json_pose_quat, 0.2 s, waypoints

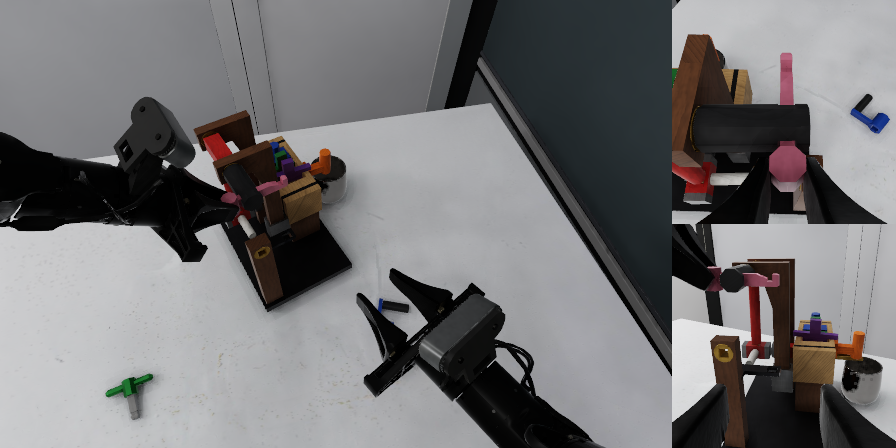R 279 -140 219, 86 50 -5, 50 -87 0, 44. L 404 31 257, 30 -70 -65, -92 -40 0, 17. Camera 81 -54 646, 57 -9 -81, -16 -99 0
{"right": {"position": [0.279, -0.140, 0.219], "rotation": [0.180, -0.698, -0.187, -0.667], "gripper": 0.044}, "left": {"position": [0.404, 0.031, 0.257], "rotation": [0.230, 0.761, -0.499, 0.346], "gripper": 0.017}}

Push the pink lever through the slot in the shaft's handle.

{"right": {"gripper": 0.045}, "left": {"position": [0.409, 0.030, 0.256], "rotation": [0.226, 0.763, -0.495, 0.350], "gripper": 0.000}}
